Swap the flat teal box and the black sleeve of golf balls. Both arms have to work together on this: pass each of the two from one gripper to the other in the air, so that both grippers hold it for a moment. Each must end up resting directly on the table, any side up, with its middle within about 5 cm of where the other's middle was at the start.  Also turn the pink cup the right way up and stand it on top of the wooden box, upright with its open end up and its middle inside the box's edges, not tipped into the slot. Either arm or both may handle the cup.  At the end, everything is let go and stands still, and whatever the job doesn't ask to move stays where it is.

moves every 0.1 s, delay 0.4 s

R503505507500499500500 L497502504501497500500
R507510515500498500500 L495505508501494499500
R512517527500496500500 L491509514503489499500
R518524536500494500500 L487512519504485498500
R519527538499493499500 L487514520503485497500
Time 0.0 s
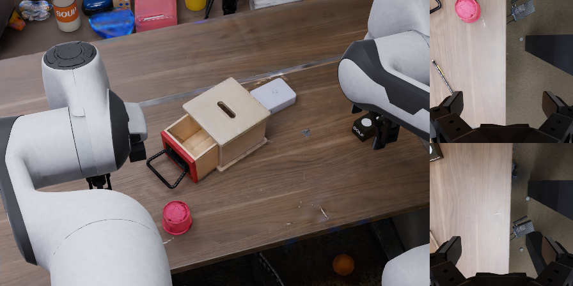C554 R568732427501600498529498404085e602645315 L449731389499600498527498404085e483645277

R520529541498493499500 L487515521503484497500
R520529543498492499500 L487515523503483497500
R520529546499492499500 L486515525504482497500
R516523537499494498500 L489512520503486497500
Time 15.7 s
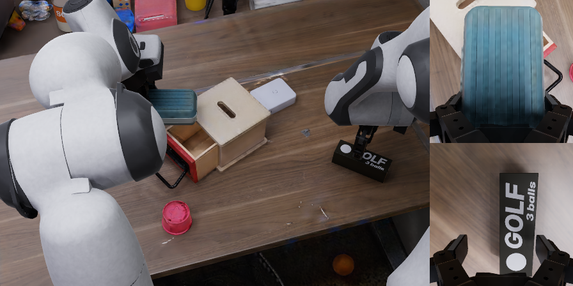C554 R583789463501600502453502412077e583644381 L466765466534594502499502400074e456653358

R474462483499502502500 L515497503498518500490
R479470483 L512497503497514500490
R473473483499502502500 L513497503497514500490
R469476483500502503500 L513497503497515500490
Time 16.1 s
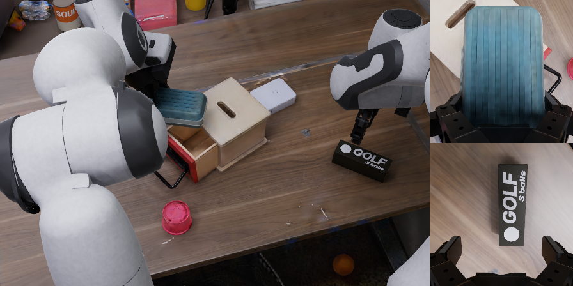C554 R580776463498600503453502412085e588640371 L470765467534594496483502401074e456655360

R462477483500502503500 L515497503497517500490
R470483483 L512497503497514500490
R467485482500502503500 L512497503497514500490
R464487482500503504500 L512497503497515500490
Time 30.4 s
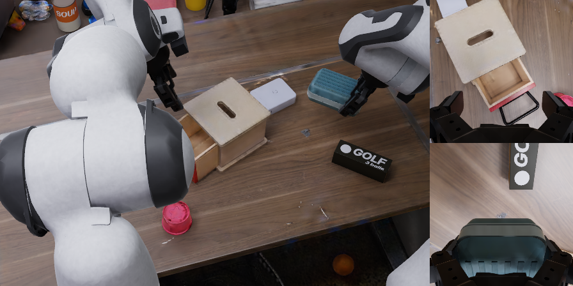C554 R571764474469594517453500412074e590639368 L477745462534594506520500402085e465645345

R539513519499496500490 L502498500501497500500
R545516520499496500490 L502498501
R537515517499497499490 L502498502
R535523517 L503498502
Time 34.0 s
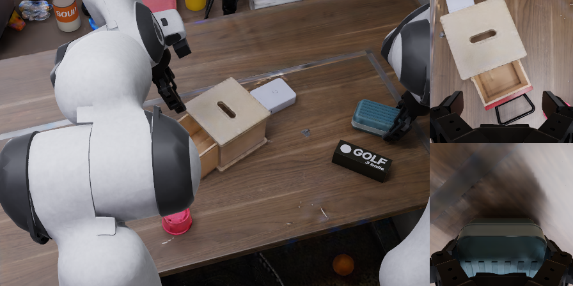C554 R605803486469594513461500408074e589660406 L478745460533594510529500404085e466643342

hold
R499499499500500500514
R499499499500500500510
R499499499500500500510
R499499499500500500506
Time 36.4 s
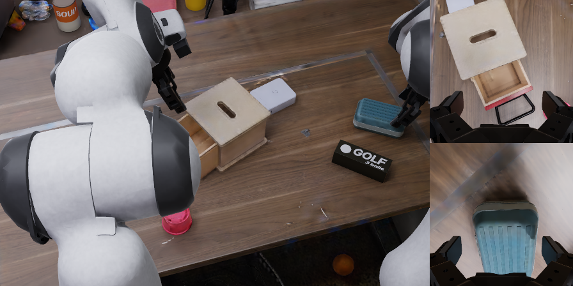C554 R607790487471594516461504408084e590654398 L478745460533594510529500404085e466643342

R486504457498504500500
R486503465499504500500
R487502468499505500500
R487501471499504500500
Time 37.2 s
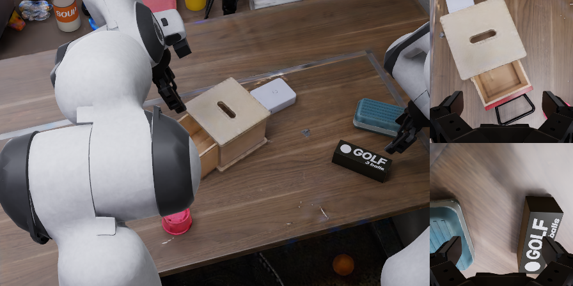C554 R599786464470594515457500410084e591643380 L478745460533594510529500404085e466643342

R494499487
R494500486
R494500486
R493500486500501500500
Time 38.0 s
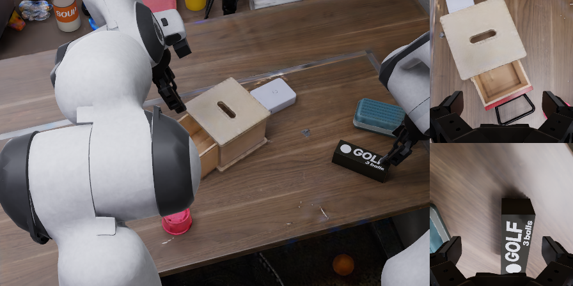C554 R596787456470594516454500411084e592642376 L478745460533594510529500404085e466643342

R498499496
R498499496
R498499496
R498499497
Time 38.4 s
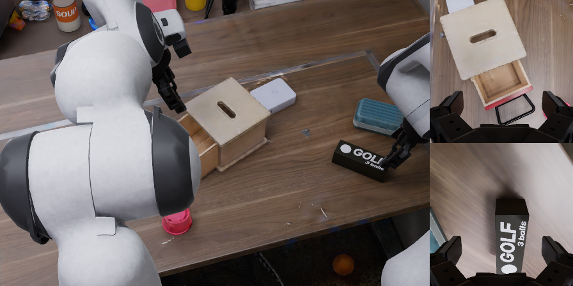C554 R595787455470594516454500411084e592641375 L478745460533594510529500404085e466643342

R499499499
hold
hold
hold
hold
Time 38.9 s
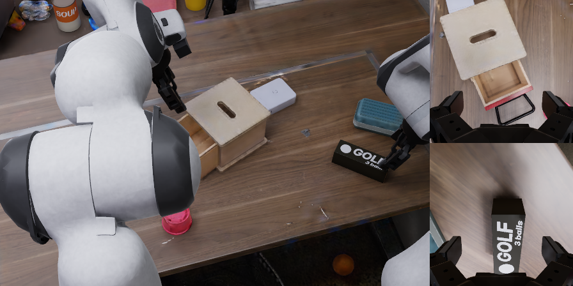C554 R595787454470594516454500411084e592641374 L478745460533594510529500404085e466643342

R501509496500501500485
R501518493500501500485
R498528494499500500488
R496534497
R495535501498498498500
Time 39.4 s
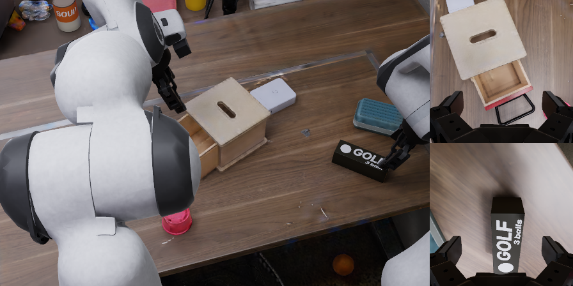C554 R594787454470594516453500411083e592641374 L478745460533594510529500404085e466643342

R496532506498498498500
R498525510499498498500
R499521512
R499519512
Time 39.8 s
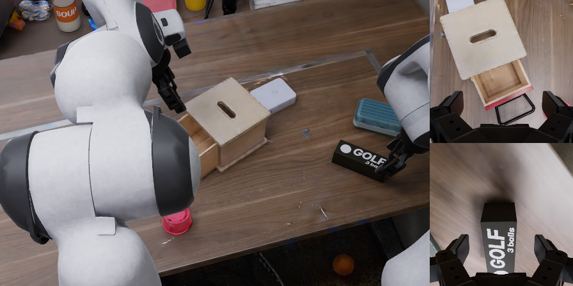C554 R593791451468593517452500413070e590642377 L478745460533594510529500404085e466643342

R499518511
R498518511
R498518510
R498518511
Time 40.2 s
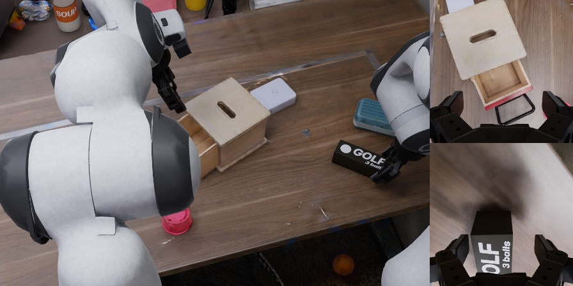C554 R592797451469594516452500412070e588645383 L478745460533594510529500404085e466643342

R499516510
R501513510
R501511509
R502509509
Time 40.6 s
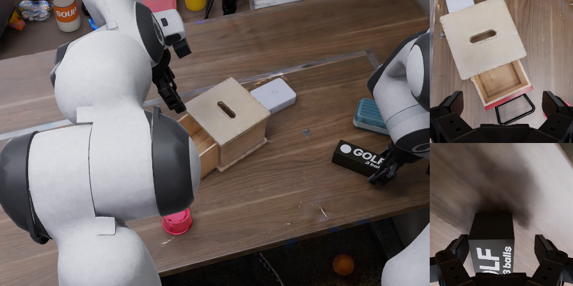C554 R591800451470594517452500412070e587646386 L478745460533594510529500404085e466643342

R501508509
R501507508
R501507507
R502506505
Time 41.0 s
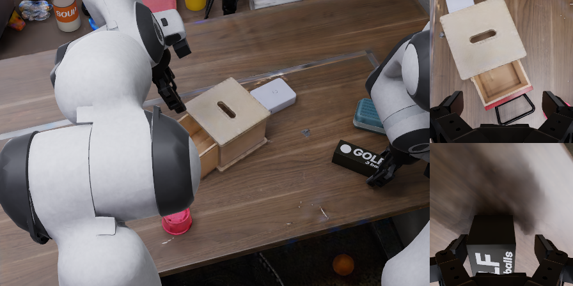C554 R591802451470594516452500412070e586647388 L478745460533594510529500404085e466643342

R502504503
hold
hold
R498497499
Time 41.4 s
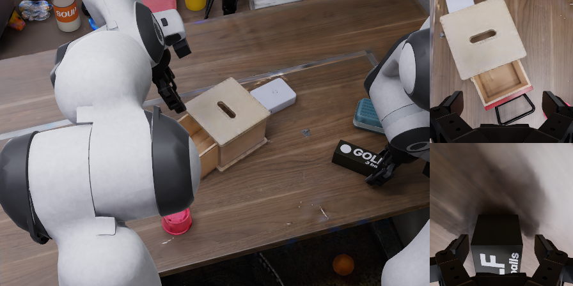C554 R591803453470594516453500412070e586648390 L478745460533594510529500404085e466643342

R498497499
R498497499
R498497499
R498497499
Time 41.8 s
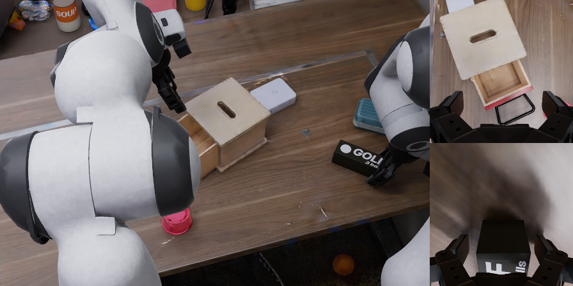C554 R591804454471594516453500412070e585649391 L478745460533594510529500404085e466643342

R498497499
R498497499
R498497499
R498497499500500501460
R498498498500500501460
R499499498500500501460
R500500497500500500460
R500501496499500500460
R501503496499500500460
R501503497499500500461
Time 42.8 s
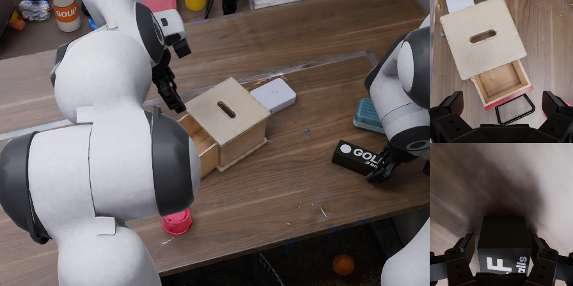C554 R591803454470594516453500412053e586649391 L478745460533594510529500404085e466643342

R501503497499500500461
R501503497
R501503497
R501503497
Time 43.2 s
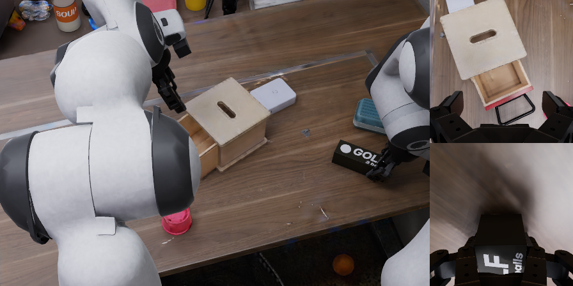C554 R591803454470594517453500412039e586648390 L478745460533594510529500404085e466643342

R501503497
R501493498
R501483498
R501468498
R500454500
R497446504
R491439506503501501490
R486436505503500501490
R484435505503500501490
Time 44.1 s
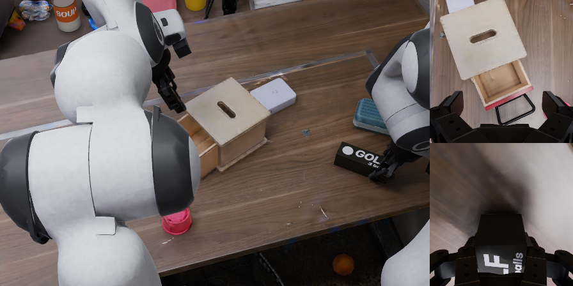C554 R592801452470594513454498411039e587647387 L478745460533594510529500404085e466643342

R486448504503500501490
R480452505504499501490
R474455506503497500490
R468454507503495500490
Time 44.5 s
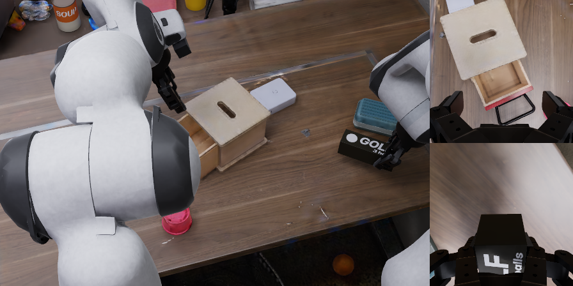C554 R592788453470595512455497411039e591642375 L478745460533594510529500404085e466643342

R472462508503496500490
R466468510503495500490
R461473511503494500490
R454476513503492499490
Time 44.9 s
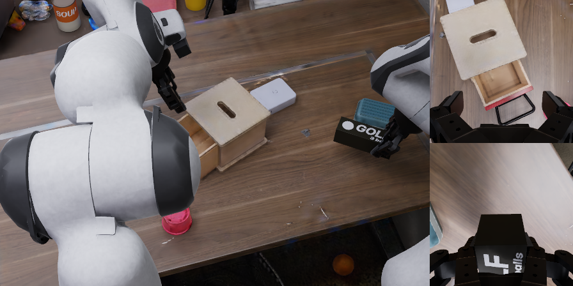C554 R587777453469594512459497409039e594638363 L478745460533594510529500404085e466643342

R462479514503494499490
R460481516503493499490
R458483518502492500490
R453484519502491500490
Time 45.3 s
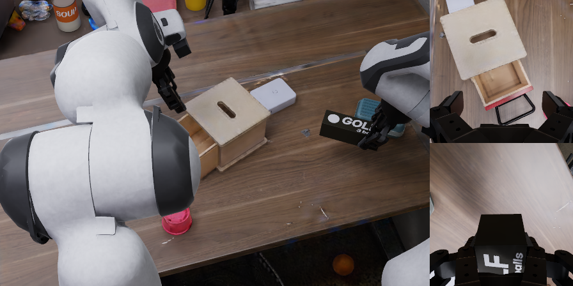C554 R579771453467594510464498407039e595638358 L478745460533594510529500404085e466643342

R462487520502493499490
R459489521502493499490
R456491522502492499490
R450491522502491499490
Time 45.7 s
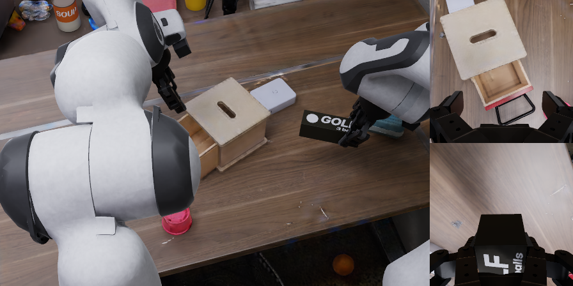C554 R566768453466594507474498403039e593638358 L478745460533594510529500404085e466643342

R459491521502493500490
R456491522502493500490
R454491522502492500490
R448490523502491500490
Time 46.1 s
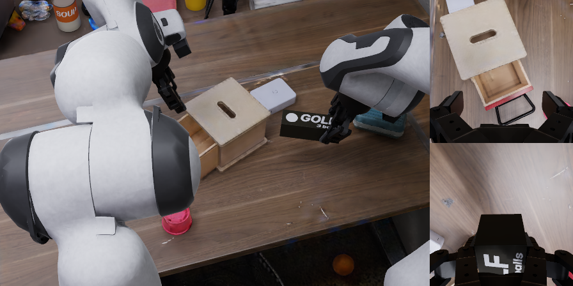C554 R555767454466594504484498401039e591638360 L478745460533594510529500404085e466643342

R456491521502493500490
R454491522502492500490
R453491522502492500490
R448490523502490500490
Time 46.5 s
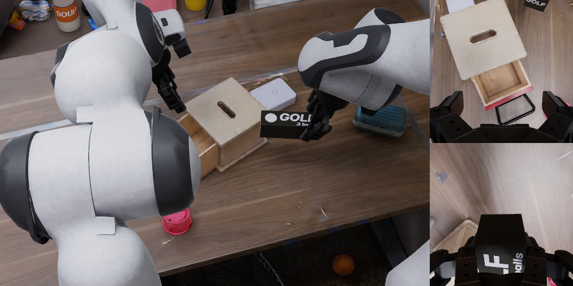C554 R544767456466594501493498400039e587639364 L478745460533594510529500404085e466643342

R456491521502492500490
R454491521502491500490 L501504501
R452492521503491500490 L503509501
R447491522503489500490 L504513501
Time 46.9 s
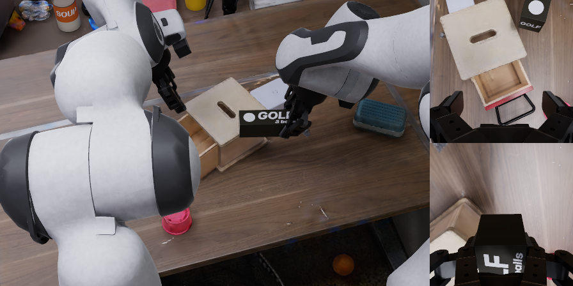C554 R533767457466594497502498400039e583640368 L478745460533594510529500404085e466643342

R455491520503491500490 L503512502
R453491520503491500490 L504517503
R454491521503491500490 L506522504
R453490521503490500490 L507525504
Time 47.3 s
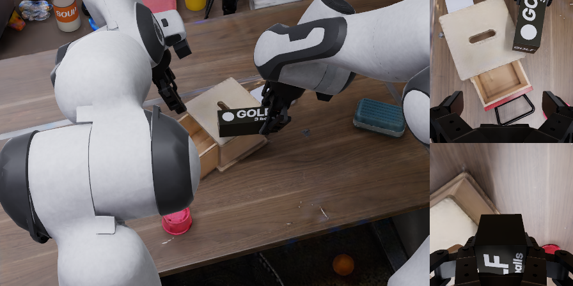C554 R522766459466594494511497401039e579642373 L478745460533594509529499404085e466643343

R461491519503493500490 L506521503
R466491518503494500490 L506522502501499502493
R471491517502495500490 L505521502502499502493
R474490516502496500490 L505521501502499502495
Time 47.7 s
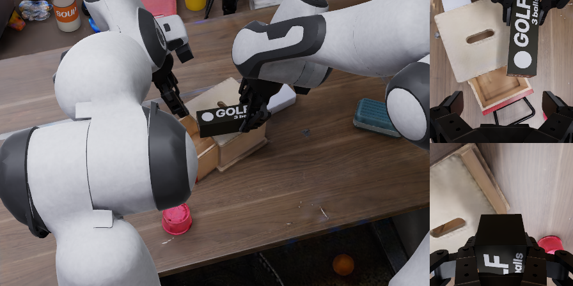C554 R510766461467594491521498402039e575644377 L479750460534594509529498404085e465644345

R475490516503496500490 L504520500
R478490515503497500490 L503517499
R482490513503498500490 L502514499
R485490512503499501490 L502513500
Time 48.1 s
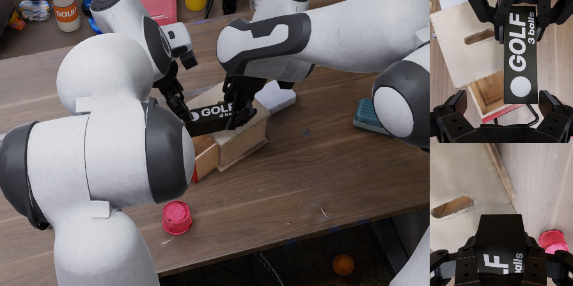C554 R503766462467594488527497404039e572646380 L481755461535593509529498404077e465646348

R487489512503499501490 L502512500
R487489512503499501490 L503513500
R487489512503499501490 L503513499
R489491510 L502510499
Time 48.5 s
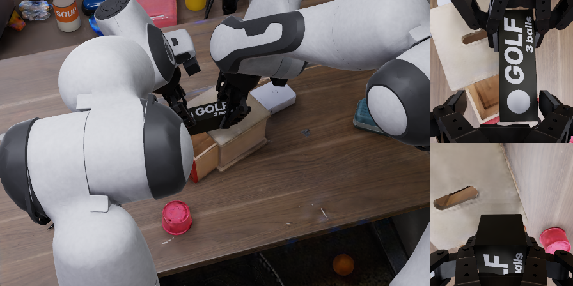C554 R501766463468594487529497404039e570647382 L483759462535593509529498404078e464647350

R492494506 L500507498
R496498503 L499505498502499503500
L499504498502499503500
L499504498502500503500
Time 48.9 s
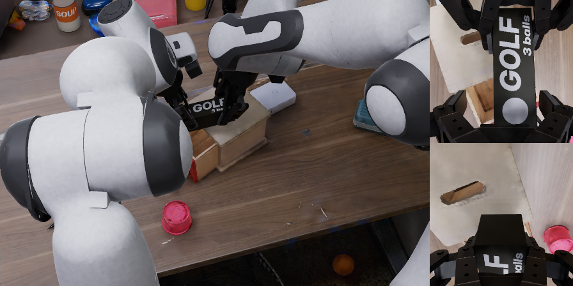C554 R499764465467594489530499404039e570647382 L483762462535593509529498404078e464648352

R502501499 L499504497
L499503497
L499501497
L498499498
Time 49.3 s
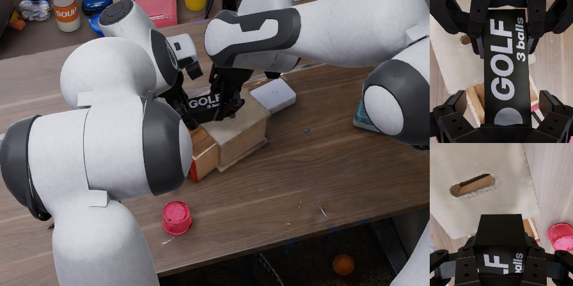C554 R497763466467594490531500405039e570648382 L484763462535593509529498404078e464648352

L498498498
L498497498
L498497498
L498498499
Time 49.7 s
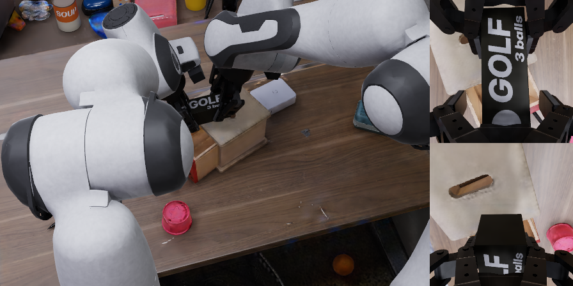C554 R497764466467594489530500405039e569648383 L484764462533594510529500404078e464648352

hold
hold
hold
hold
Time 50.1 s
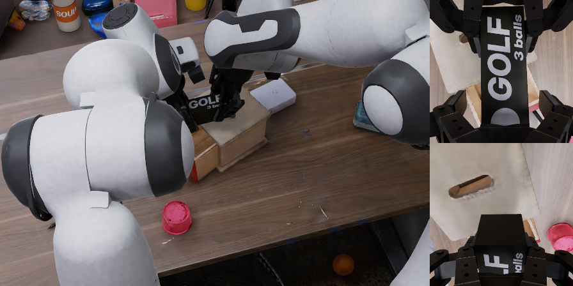C554 R497764466467594489530500405039e569648383 L484764462533594511529501404078e464648352

L501500500499499499460
L501500500499499499460
L501500500499499499460
L501500500499500499460
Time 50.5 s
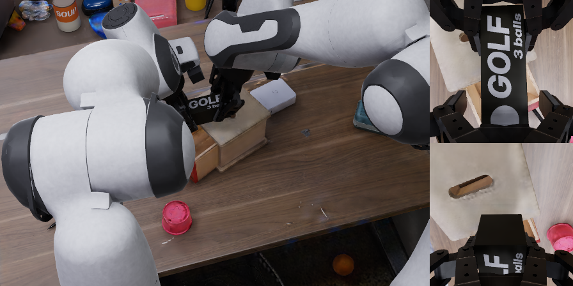C554 R497764466467594489530500405039e569648383 L483763462532594511529501404078e465648351

L501500500499500499460
L501500500499500499460
L501500500499500499461
L501500500499500499461
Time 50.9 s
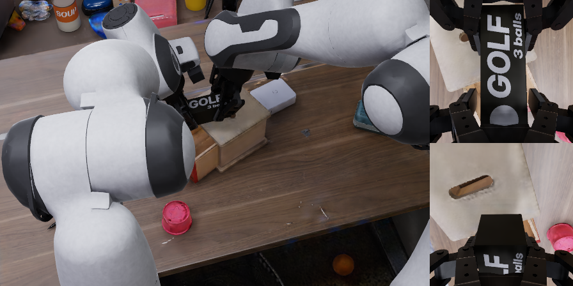C554 R497764466467594489530500405039e569648383 L483764462532594511530501405052e465648351

L500500500500500499461
hold
hold
hold
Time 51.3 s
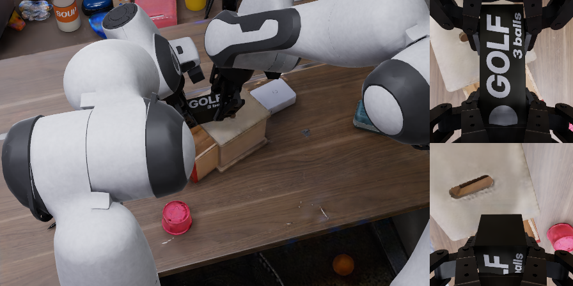C554 R497764466467594489530500405039e569648383 L483764462532594510530500405039e465648351

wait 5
R499500500500500500531
R499500500500500500531
R499500500500500500531
R500501500500500500524
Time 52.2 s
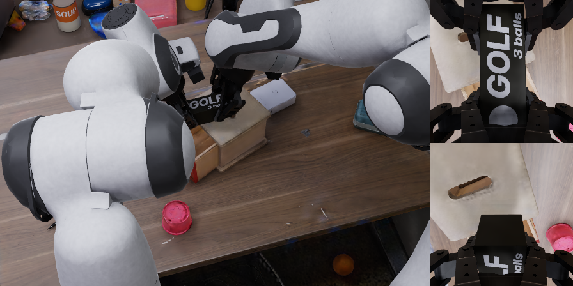C554 R497764466467594489530500405039e570648382 L484764461533594510530500405039e464648351

R500503500500500500515 L502500501
R500504500500500499506 L503500501
R499504500 L503500501
R499503501 L503500501
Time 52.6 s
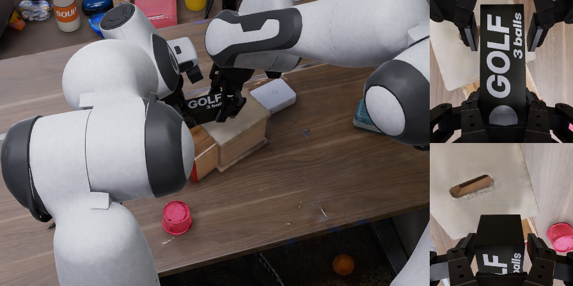C554 R497763466467594490530500405059e570647382 L483764461533594510531500405039e464648351

R498503501 L503500501
R498502502 L503500501
R498502502 L502500501
R498502502
